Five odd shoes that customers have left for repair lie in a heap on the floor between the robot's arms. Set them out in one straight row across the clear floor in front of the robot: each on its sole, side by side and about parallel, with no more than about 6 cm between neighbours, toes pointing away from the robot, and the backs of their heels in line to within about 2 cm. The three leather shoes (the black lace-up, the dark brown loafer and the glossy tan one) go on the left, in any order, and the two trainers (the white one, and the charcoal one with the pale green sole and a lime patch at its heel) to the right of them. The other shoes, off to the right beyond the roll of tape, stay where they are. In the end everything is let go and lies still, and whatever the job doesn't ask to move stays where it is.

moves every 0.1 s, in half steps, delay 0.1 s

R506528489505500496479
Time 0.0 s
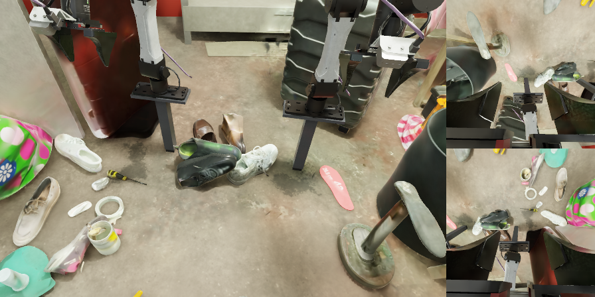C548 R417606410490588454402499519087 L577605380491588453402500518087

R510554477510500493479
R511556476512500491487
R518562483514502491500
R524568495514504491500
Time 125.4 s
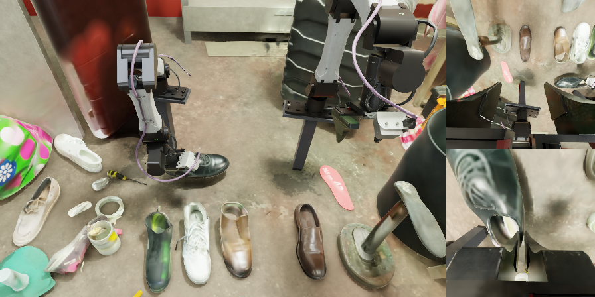C548 R455734428538592514477524406009 L580635372501592461400501498087

R506482522512502497492
R505482519510502497492
R507484510505502496492
R507488500
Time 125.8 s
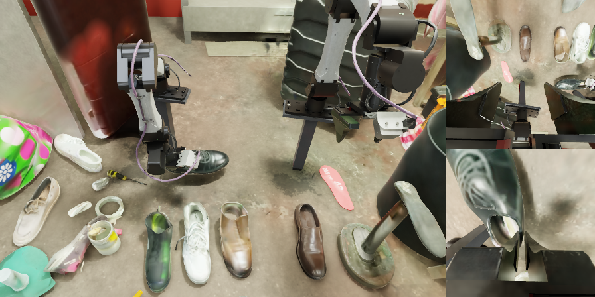C548 R455732431537591518477528407009 L580635372501592461400501498087

R507494500
R506498505
R504500505
R503500502
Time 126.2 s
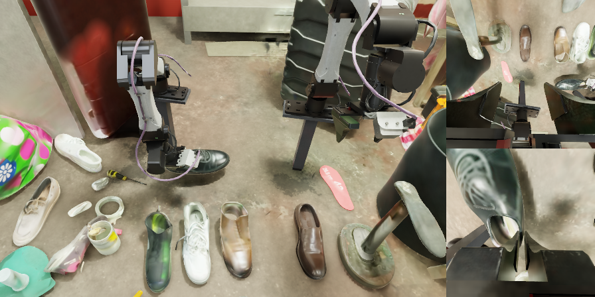C548 R455731431538591518477529407009 L580635372501592461400501498087

hold
hold
hold
hold
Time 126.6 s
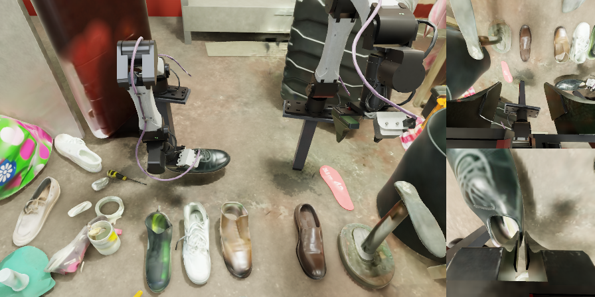C548 R455731431539590519477529407009 L580635372501592461400501498087

R508502486502508504492
R516502472503518510492
R535492457504530511492
R549482439502540511492
R538484446500534510492
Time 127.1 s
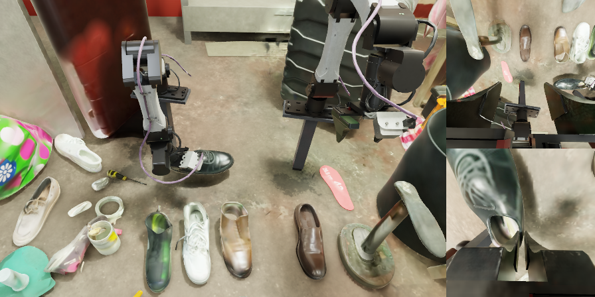C548 R458731430538590519471531409009 L580635372501592461400501498087

R546472447500536507492
R552466449499538504492
R564460446499540502492
R574456438496542499492
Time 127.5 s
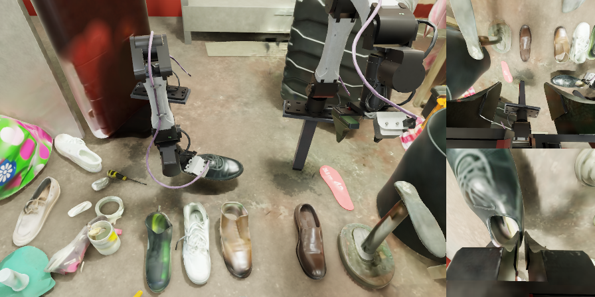C548 R467727425538591515455533417009 L580635372501592461400501498087

R582454435495542496492
R586452433495544494492
R569460439493534492492
R572464434492536491492
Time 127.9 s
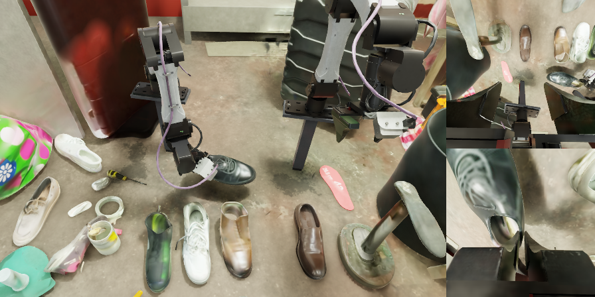C548 R478721422539591511440534427009 L580635372501592461400501498087

R580464428490536493492
R596460420488540493492
R582464419483530492492
R581468411480534493492
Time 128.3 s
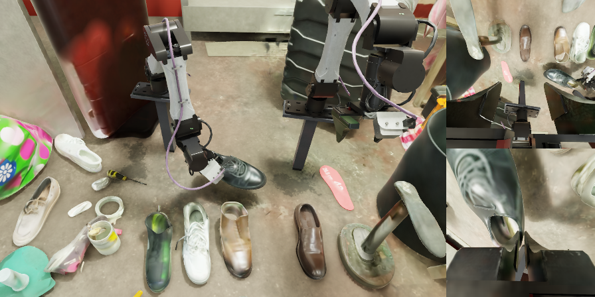C548 R487718420540591510430538439009 L580635372501592461400501498087

R582474402478538496492
R588476394477542497492
R600484388474544498492
R599492387476548499492
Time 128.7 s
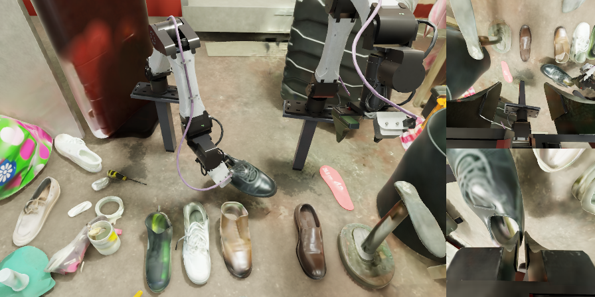C548 R497715415540591504421537451009 L580635372501592461400501498087

R581502396477544500492
R577514398478550503492
R579518397478554506492
R565514404475544503492
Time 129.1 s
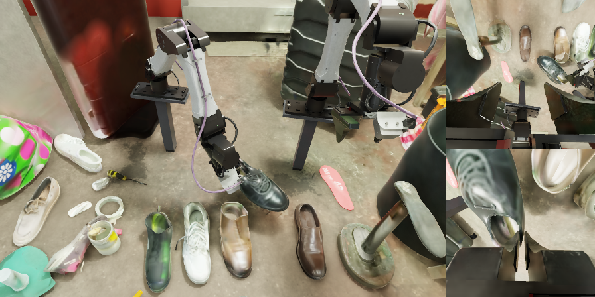C548 R508715408537593496412534467009 L580635372501592461400501498087

R569510396472546501492
R571506390470552503492
R579512379468560503492
R583514377465564503492
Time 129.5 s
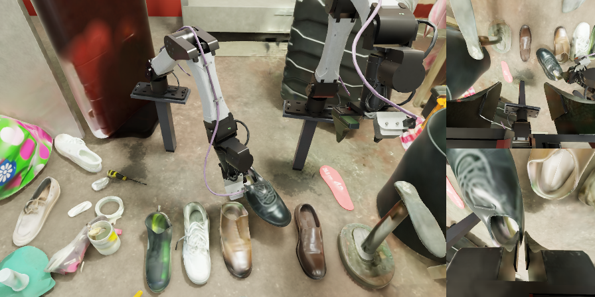C548 R515717404530595490405528486009 L580635372501592461400501498087

R578522381463566502492
R570530382463566502492
R551524393464552501492
R537528402464538498492
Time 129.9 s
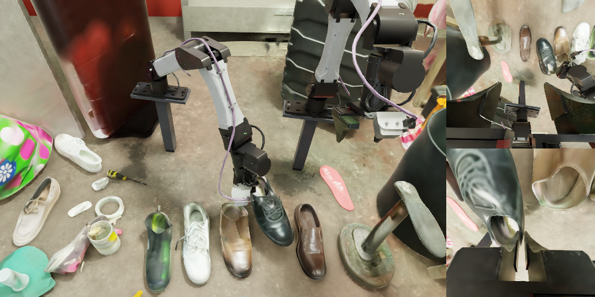C548 R525722398521596482403523510009 L580635372501592461400501498087

R530526407464528498492
R533528404462522497492
R537524405461518495492
R539516406459516494492
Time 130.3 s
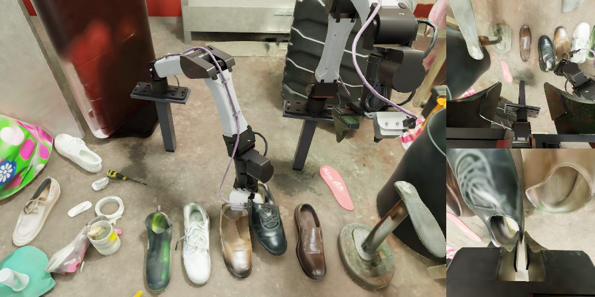C548 R524729397515597481404519521009 L580635372501592461400501498087

R540508407459514491492
R543506404459512491492
R542504401457512490492
R543504400457512490492
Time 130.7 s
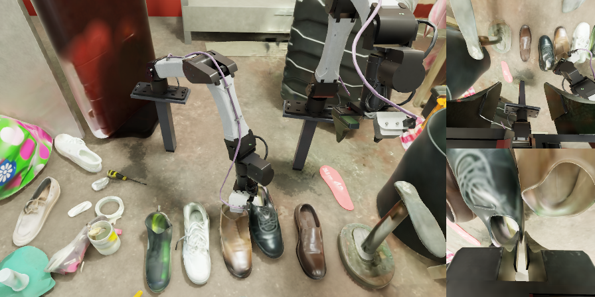C548 R524733397513597481405517524009 L580635372501592461400501498087

R542504401457512490492
R542500401457510490492
R542494401457508490492
R541490403457506490492
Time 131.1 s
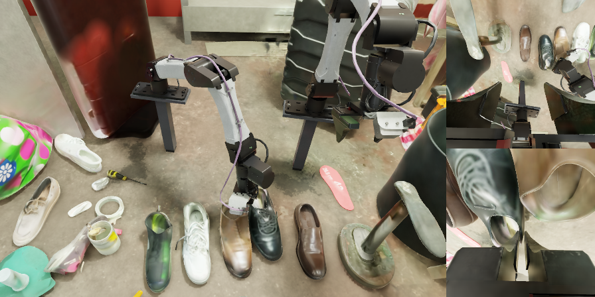C548 R525735397512598481405517526009 L580635372501592461400501498087

R541486403456506489492
R540488405456506492492
R540488405456506492492
R539486409457506490492
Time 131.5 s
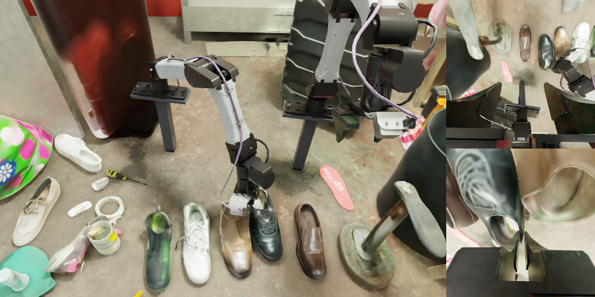C548 R525736395512597479405517526009 L580635372501592461400501498087

R533484420463506489492
R528484433468504489492
R524486445474504491492
R523488457480502490492
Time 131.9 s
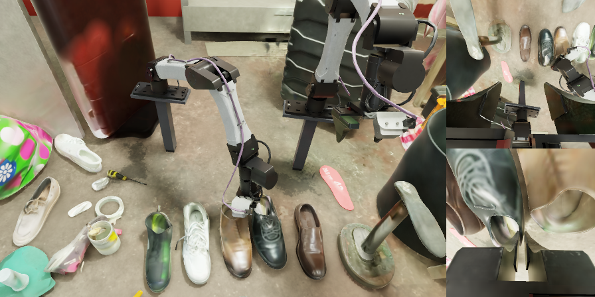C548 R527735389512595470405520526009 L580635372501592461400501498087

R520490467486502492492
R517490478490500493492
R512492484492500494492
R507494490496500495492
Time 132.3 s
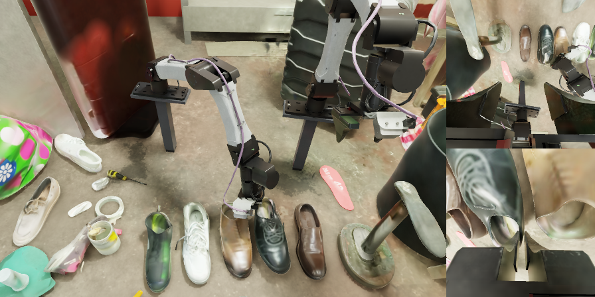C548 R529734386514592464406524525009 L580635372501592461400501498087

R504496495
hold
hold
hold
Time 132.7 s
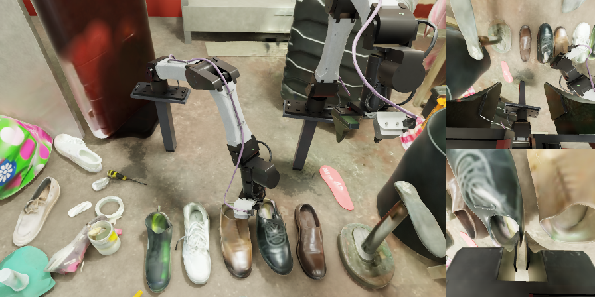C548 R530734384515591462407526525009 L580635372501592461400501498087

R499500504
R499500504
R499500504
R499500504
R499500504
R501500506
R502516504
R505532504
R506546502
R510556500
R510546497
R515530494
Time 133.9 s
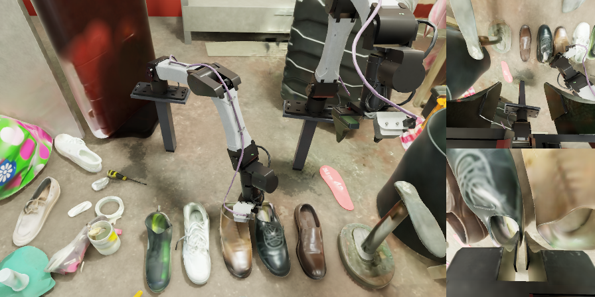C548 R529741386514592464406524525009 L580635372501592461400501498087

R517518491
R520514487495500496492
R517512491495500496526
R511512496497500498526
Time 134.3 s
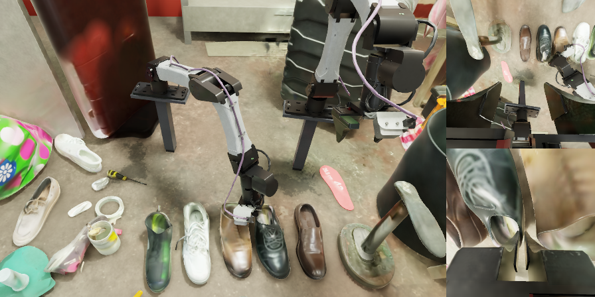C548 R530744385514592463406525525011 L580635372501592461400501498087

R507510500498500499521
R492518517506500505500
R490520520507500508500
R488520519507500508500
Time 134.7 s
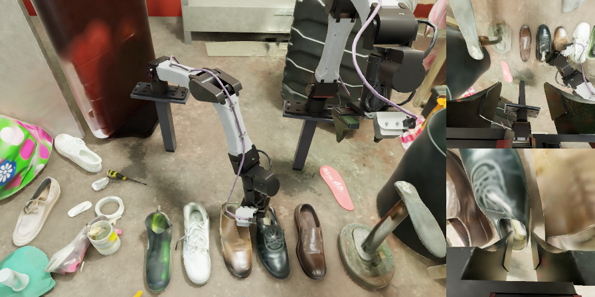C548 R533743382518590460407529524034 L580635372501592461400501498087

R488520519505500506500
R487510520505500506500
R485498519506500505500
R483484519506500505500
R480470520506500505500
R477438520506500505500
R483398512
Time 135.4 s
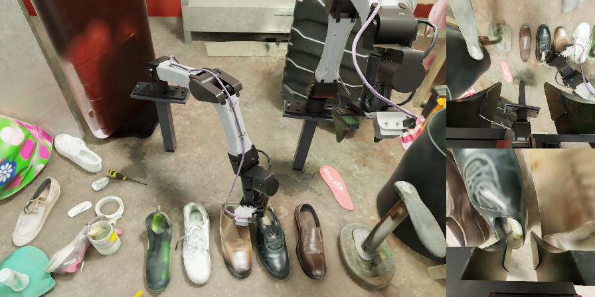C548 R531743384516591461407527524034 L580635372501592461400501498087

R485360506503500500500
R488338506504498498500
R488336513508494496500
R486344525512490497500
